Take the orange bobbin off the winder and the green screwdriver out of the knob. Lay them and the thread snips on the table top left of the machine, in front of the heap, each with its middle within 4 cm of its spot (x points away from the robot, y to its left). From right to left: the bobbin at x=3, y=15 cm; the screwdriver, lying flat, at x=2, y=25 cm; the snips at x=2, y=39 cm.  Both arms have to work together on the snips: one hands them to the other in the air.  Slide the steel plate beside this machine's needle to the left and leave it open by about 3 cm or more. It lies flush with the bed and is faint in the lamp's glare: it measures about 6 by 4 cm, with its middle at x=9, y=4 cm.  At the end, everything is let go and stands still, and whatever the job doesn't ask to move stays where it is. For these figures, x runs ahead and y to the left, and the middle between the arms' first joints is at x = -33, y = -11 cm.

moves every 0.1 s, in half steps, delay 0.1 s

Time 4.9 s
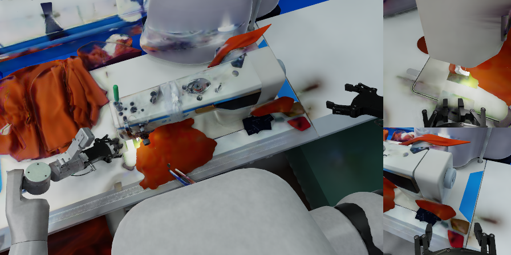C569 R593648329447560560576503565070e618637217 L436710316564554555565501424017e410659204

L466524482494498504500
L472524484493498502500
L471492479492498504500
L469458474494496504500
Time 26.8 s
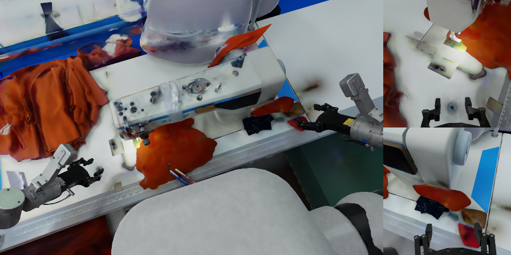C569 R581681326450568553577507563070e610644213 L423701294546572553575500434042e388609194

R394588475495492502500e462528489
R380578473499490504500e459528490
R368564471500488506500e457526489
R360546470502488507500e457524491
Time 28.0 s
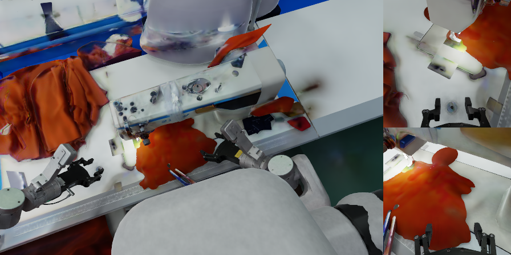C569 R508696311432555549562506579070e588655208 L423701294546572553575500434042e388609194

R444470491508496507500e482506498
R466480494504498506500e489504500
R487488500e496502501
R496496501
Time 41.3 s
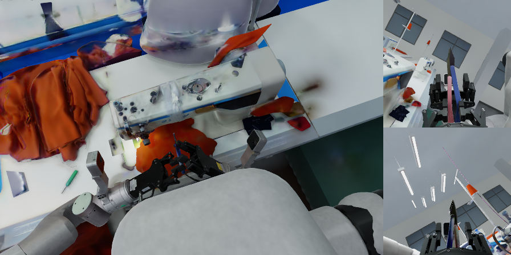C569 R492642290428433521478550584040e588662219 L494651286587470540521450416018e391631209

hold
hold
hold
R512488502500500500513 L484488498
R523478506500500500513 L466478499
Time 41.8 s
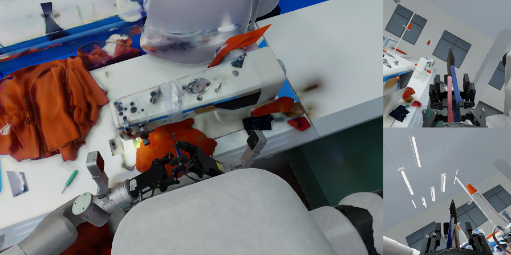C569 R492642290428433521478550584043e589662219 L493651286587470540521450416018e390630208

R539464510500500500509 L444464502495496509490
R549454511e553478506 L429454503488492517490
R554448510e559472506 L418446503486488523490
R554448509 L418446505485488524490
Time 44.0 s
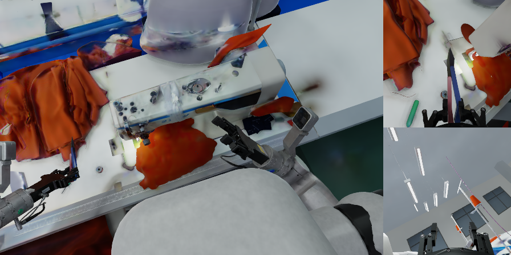C569 R514621296428433521478550584053e607651219 L407688286534573559593464491018e394598180

L305606387453472549490e497510503
L350566403463478538490e499508504
L410536436477486524490e499504502
L467512478492496510490e499502502
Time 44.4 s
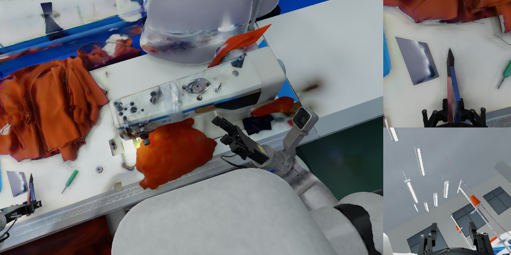C569 R514621296428433521478550584053e607651219 L371707265497593536599497515018e393600181

L495504496
hold
hold
hold
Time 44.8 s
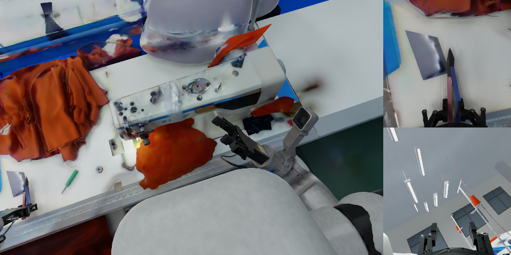C569 R514621296428433521478550584053e607651219 L369708264494594534599500516018e393600181

L499514497
L499526497
L501522498
L501508498498500499531
L500500500498500499531
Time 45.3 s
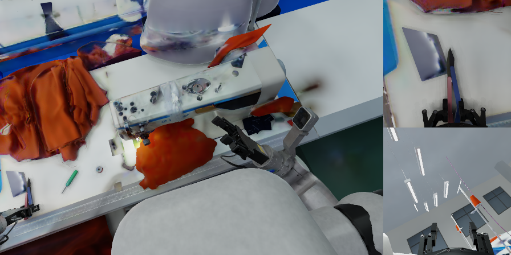C569 R514621296428433521478550584053e607651219 L368711264494594534599500516019e393601182

L503496499498500499526
L507496498499500497509
L505472498501500498505
L499448496
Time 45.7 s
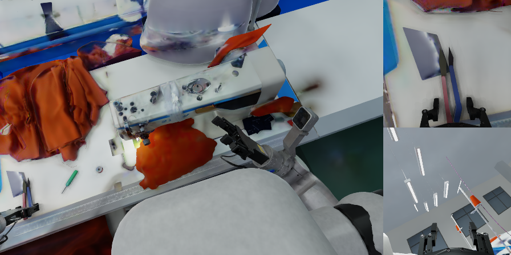C569 R514621296428433521478550584053e607651219 L369709263495594533599500516048e394600180

L498422482502500501508
L499408468502500501506
L496418465501500503507
L497436471
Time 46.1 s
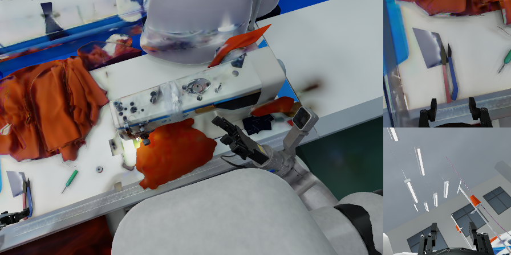C569 R514621296428433521478550584053e607651219 L369695258495594533599500516056e398596173

L499466485
L497488497
hold
hold
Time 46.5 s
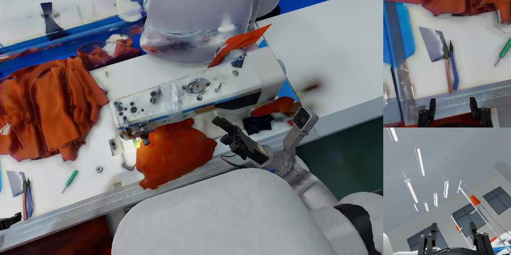C569 R514621296428433521478550584053e607651219 L369689255494594534599500516059e402593169

hold
hold
hold
hold
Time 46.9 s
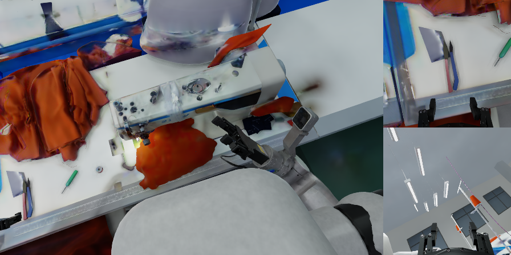C569 R514621296428433521478550584053e607651219 L369689255494594534599500516059e402593169

hold
hold
hold
hold
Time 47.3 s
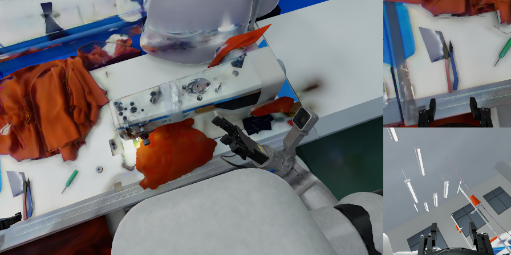C569 R514621296428433521478550584053e607651219 L369689255494594534599500516059e402593169

hold
hold
hold
hold
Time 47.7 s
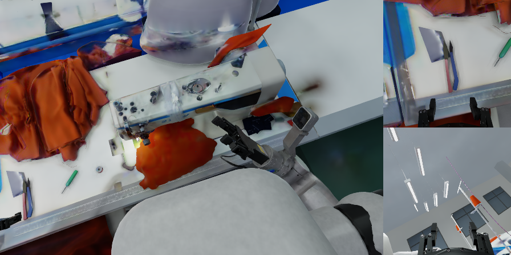C569 R514621296428433521478550584053e607651219 L369689255494594534599500516059e402593169

done
